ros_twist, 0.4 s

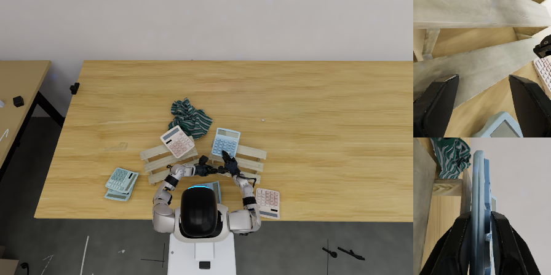R 369 -101 141, 88 47 0, -1 1 100, 15. L 310 -56 65, 26 -80 -54, -57 -58 58, 46. Camera -166 -20 1192, 51 0 -86, 0 -100 0

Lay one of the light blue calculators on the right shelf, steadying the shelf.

right_twist: {linear: {x: 0.002, y: 0.001, z: -0.019}, angular: {x: -0.01, y: 0.00, z: -0.02}}
right_gripper: {position: 0.000}
left_twist: {linear: {x: 0.000, y: 0.000, z: 0.000}, angular: {x: 0.01, y: -0.02, z: 0.01}}
left_gripper: {position: 0.046}
